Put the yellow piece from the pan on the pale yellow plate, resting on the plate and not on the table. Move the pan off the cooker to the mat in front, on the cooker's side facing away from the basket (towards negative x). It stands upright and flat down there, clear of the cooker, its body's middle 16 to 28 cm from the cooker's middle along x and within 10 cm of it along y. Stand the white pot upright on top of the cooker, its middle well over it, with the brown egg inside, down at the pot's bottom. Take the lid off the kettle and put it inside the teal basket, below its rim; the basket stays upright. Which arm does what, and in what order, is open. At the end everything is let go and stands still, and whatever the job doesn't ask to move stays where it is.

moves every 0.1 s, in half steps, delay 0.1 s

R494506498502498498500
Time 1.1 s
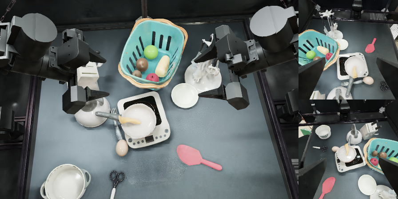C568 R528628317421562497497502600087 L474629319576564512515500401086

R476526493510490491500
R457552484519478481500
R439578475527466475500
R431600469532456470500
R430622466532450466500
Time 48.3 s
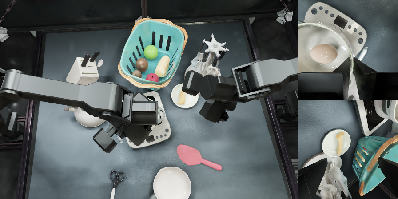C568 R535676331455582536416448513085 L485683307509599509431513429002

L503500514
hold
hold
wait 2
L502510498
L502520498500502500497
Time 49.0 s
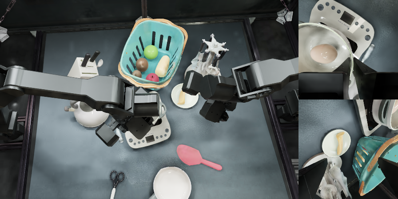C568 R535676331455582536416448513085 L485684308510599509432514428002

L500520498
L500512500
L500506500500500500525
L498504500500500502525
L498504500500500502521
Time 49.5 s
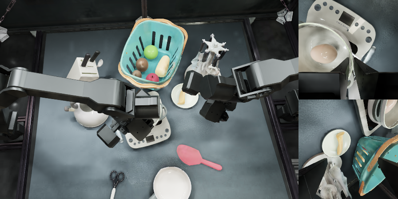C568 R535676331455582536416448513085 L485687308510599509431513429017

hold
hold
hold
L494490500
L496476498
L496468496
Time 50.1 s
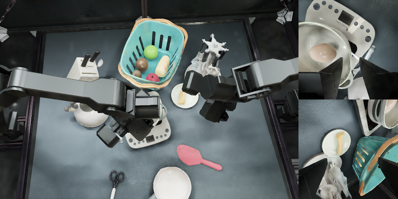C568 R535676331455582536416448513085 L485685308509599509431513429028

L498470496
L498476498
L494476498
L490472499
L492472502
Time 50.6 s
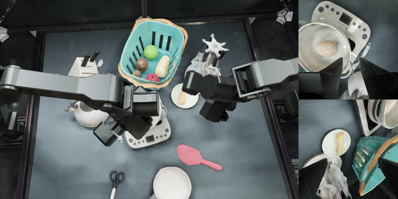C568 R535676331455582536416448513085 L484678307509599509430513429028

L496486502
L498496502
hold
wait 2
L492500502504504502500
L474500509512514507500
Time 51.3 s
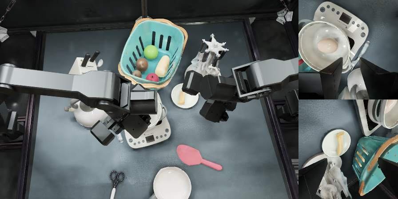C568 R535676331455582536416448513085 L483676307509599509430513429028

L447498517519530511500
L425500526527542517500
L408500531531550524500
L404502535533552526500
L404502535531552528500
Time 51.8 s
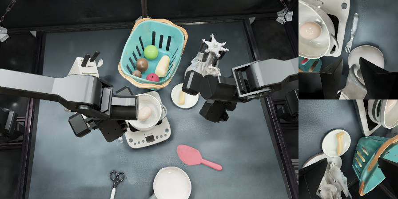C568 R535676331455582536416448513085 L467676313501597526410513457028

L414500534529546527500
L433500527521536523500
L459500518513524515500
L484500507506510506500
hold
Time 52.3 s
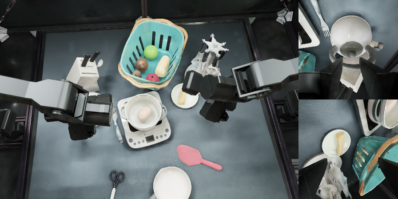C568 R535676331455582536416448513085 L450676319496590543400500491028

hold
hold
hold
L500510504500498500500
L499522510500494500500
L497530512500494500500
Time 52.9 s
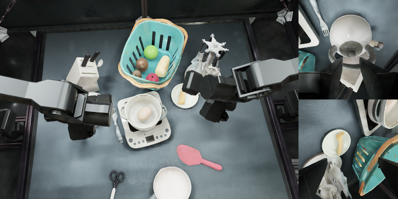C568 R535676331455582536416448513085 L450677320495590543401500489028

L497530512502494500500
L497528512502494500500
L497528512
L497528510500496500500
L498520506
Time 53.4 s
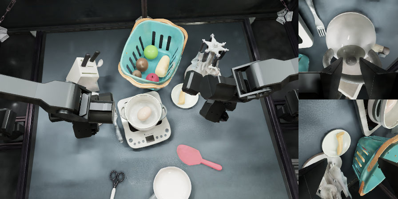C568 R535676331455582536416448513085 L449684323494590543401501484028

L498508506
L498502506
L498502504502498500472
L500500500500500502472
L500500500500500500483
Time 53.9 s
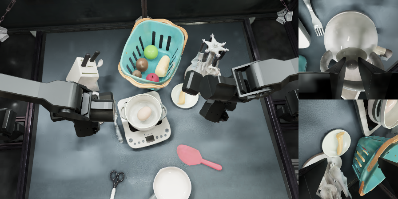C568 R535676331455582536416448513085 L449685324493590544401501483017

L500500502500500500483
L498500500500500500483
L500488498
L500478496
L503480484500506500490
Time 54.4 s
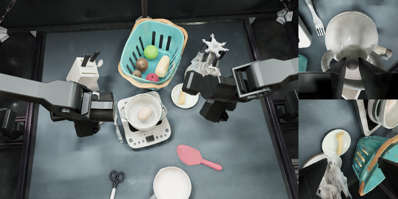C568 R535676331455582536416448513085 L449684324493590544401501483017

L503486476498510500490
L505490472498512500490
L503492478498510500490
L503492476498510502490
L503490474498508502490
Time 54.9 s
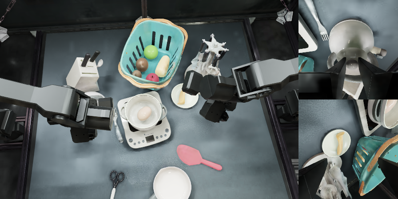C568 R535676331455582536416448513085 L450681318497590543400501491017

L505488472498510500490
L503490474498510500490
L503482484498506498490
L503474490498502496490
L500470494496500496490
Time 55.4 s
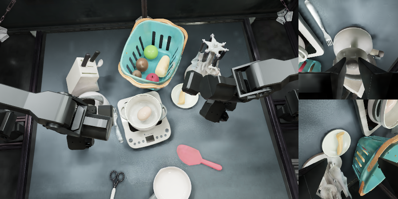C568 R535676331455582536416448513085 L451677313500591542400502498017

L500470496496500496490
L500468494498502494490
L500472494498502494490
L500472496
L500470500498500496490
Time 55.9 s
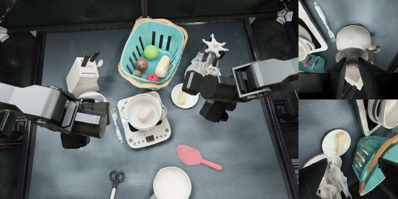C568 R535676331455582536416448513085 L452669312504592540400505498017

L500470500498500494490
L500468500498500494490
L500468500498498494490
L498468500
L498480500
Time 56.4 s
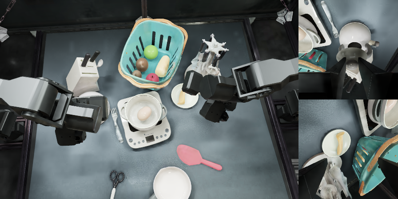C568 R535676331455582536416448513085 L451662312507592539400509498017

L500480500498500496490
L498476500498500494490
L500468500498500494490
L498470500498500496490
L500470500498500496490
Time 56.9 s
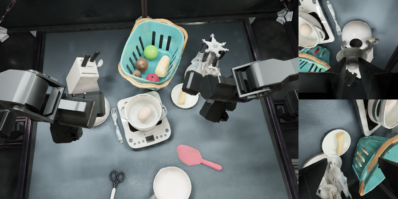C568 R535676331455582536416448513085 L452656312511592538401513497017

L500470500498500494490
L500480500
L500492500
hold
hold
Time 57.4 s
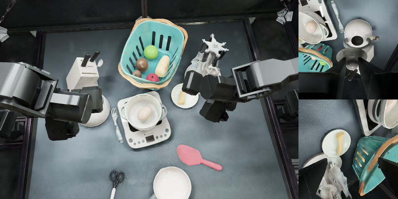C568 R535676331455582536416448513085 L452652312513592537401515497017

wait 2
L510502503496494498490
L538508508486480493490
L577514520471464485490
L614524540459448476490
L643528567452438468490
L655532604448432463490
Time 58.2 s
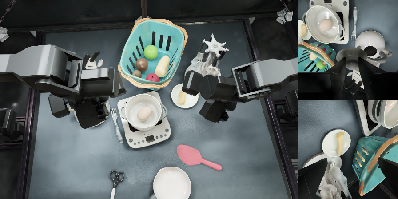C568 R535676331455582536416448513085 L469655318516596521409523466017

L649532638448432457490
L630534665452436458490
L603532673456442458490
L572526666464452462490
L543522636473466471490
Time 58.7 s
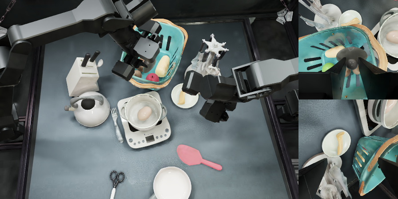C568 R535676331455582536416448513085 L501665355544590499453522414017

L522514585485480483490
L508506532494492494490
L502500506
hold
hold
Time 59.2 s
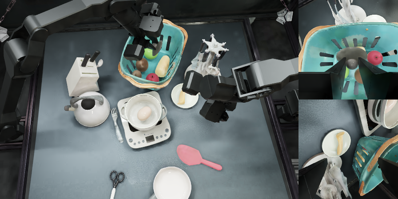C568 R535676331455582536416448513085 L505668369553584497467518407017

hold
L500514500498500502490
L500524502498500504490
L500532498496500506490
L500534500496500508490
L500532502496500508490
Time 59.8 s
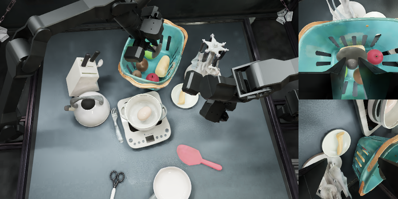C568 R535676331455582536416448513085 L505673369551586495467514407017

L500532500496500506490
L500530500496500506490
L500532502496500506490
L502520500
L500520500498500504490
